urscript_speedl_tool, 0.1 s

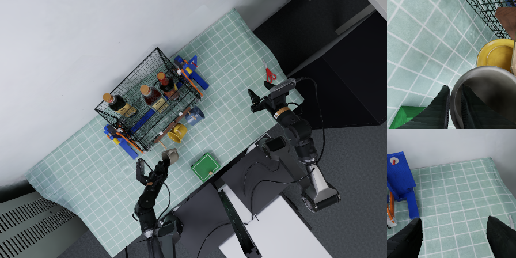R 241 792 181, -37 58 72, 89 0 45, 61. L -122 944 -112, 26 77 59, 14 -63 76, 9. Camera 1085, 0 100 4, 100 0 0

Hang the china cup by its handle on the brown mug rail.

speedl(in_tool([0.000, 0.000, 0.000, 0.00, 0.00, 0.00]), a=5) # right
rq_move(101) # right
speedl(in_tool([-0.004, 0.002, -0.006, -0.03, -0.01, 0.00]), a=5) # left
rq_move(255) # left
